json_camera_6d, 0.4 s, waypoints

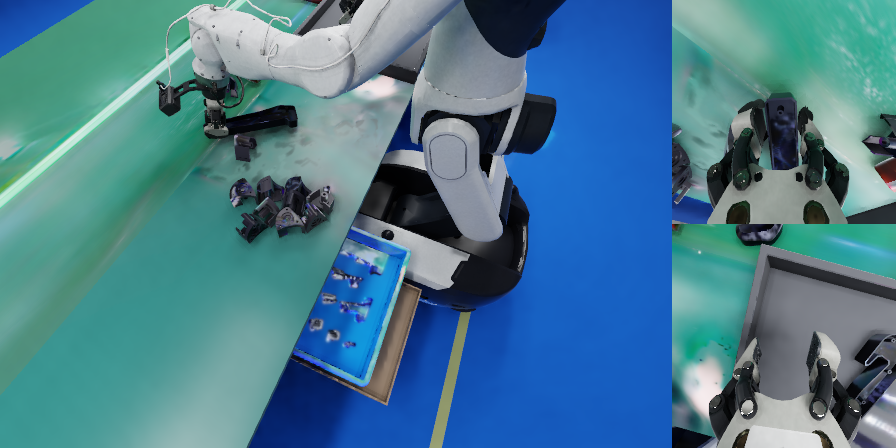R 23 -696 979, -64 28 71, 13 -87 47, 67. L -335 -266 814, -29 52 80, -28 -85 45, 42. Camera 643, 4 -46 -88
{"right": {"position": [0.023, -0.696, 0.979], "rotation": [-0.754, -0.397, -0.524, 0.135, -0.874, 0.468], "gripper": 0.067}, "left": {"position": [-0.335, -0.266, 0.814], "rotation": [-0.914, 0.096, -0.394, -0.284, -0.847, 0.450], "gripper": 0.042}}

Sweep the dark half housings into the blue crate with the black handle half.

{"right": {"position": [0.023, -0.696, 0.979], "rotation": [-0.753, -0.398, -0.524, 0.136, -0.874, 0.467], "gripper": 0.068}, "left": {"position": [-0.343, -0.218, 0.803], "rotation": [-0.879, 0.201, -0.433, -0.395, -0.817, 0.421], "gripper": 0.000}}
